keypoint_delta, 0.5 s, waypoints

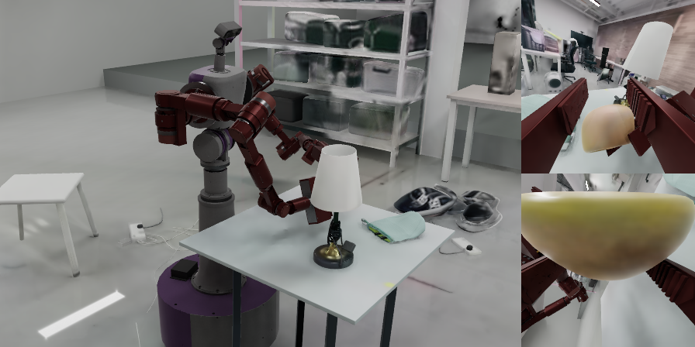R 274 727 1771, 67 10 73, 21 92 -32, 87. L 317 629 1799, 24 0 -97, -94 -24 -23, 40. Base. Camera 848, 0 34 94, 100 0 0

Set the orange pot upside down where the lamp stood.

R509523557417534539488465530 L500497503497500499506502502
